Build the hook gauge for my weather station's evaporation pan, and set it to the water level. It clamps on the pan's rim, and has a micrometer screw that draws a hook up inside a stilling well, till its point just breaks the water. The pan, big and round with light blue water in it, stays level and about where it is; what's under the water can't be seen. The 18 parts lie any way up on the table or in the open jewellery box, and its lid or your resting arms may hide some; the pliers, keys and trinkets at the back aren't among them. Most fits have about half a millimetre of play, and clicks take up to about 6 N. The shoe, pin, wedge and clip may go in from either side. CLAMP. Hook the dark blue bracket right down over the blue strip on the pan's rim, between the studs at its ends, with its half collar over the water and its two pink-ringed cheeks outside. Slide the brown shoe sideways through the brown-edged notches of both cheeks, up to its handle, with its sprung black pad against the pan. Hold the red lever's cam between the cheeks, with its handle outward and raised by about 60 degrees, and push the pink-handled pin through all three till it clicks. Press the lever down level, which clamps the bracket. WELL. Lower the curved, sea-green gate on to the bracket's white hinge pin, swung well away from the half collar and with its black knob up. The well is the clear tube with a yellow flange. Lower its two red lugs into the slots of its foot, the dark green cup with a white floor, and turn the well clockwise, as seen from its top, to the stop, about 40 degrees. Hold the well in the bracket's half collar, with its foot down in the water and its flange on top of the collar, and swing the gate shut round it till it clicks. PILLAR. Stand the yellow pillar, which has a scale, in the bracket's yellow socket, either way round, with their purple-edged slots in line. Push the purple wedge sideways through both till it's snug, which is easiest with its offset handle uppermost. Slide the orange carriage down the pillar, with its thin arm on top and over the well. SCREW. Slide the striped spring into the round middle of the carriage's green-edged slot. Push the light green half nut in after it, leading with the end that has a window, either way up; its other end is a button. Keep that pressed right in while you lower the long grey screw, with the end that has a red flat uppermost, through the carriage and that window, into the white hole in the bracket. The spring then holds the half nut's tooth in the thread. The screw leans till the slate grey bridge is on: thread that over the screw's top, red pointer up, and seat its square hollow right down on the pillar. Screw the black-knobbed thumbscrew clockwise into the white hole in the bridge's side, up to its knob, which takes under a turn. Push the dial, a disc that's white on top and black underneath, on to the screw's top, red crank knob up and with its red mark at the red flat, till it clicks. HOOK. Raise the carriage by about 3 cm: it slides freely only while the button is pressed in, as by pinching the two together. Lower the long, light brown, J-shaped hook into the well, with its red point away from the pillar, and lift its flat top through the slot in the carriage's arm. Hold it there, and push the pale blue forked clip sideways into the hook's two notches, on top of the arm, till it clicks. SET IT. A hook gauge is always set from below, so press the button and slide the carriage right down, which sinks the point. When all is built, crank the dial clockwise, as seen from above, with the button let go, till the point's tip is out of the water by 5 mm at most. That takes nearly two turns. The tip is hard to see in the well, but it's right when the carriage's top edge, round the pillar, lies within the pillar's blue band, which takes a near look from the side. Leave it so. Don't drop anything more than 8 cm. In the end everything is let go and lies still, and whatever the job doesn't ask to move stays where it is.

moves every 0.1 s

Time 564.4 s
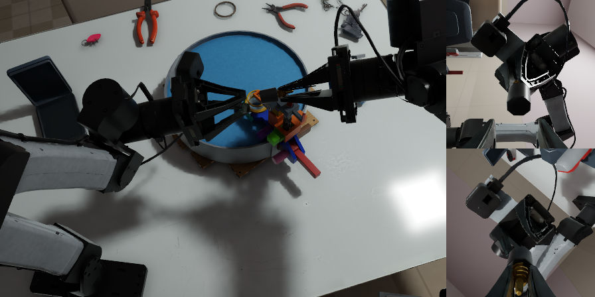C562 R512619338404529507515569429013 L500622337599488511488401502031

hold
hold
hold
L507499500500500500509
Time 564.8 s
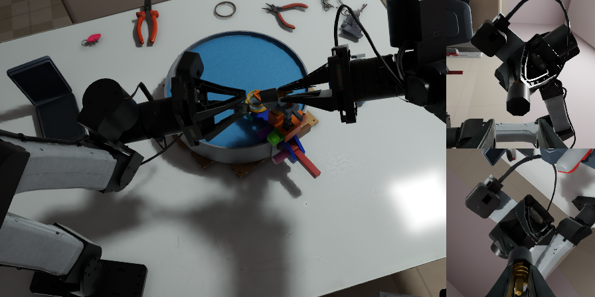C562 R512619338404529507516569430013 L501621337599488510488401502032

L512498501500500500508
L514497503500499500505
L512499506
L508500507500497500500
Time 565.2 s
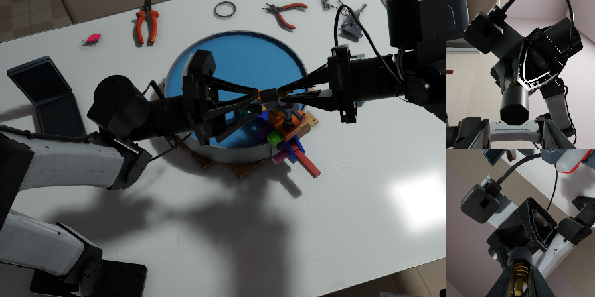C562 R512620338404529507516569430013 L505620336599488508488401502038

L507500507499497500500
L507500506499497500500
L508500505
L508500506499497500500
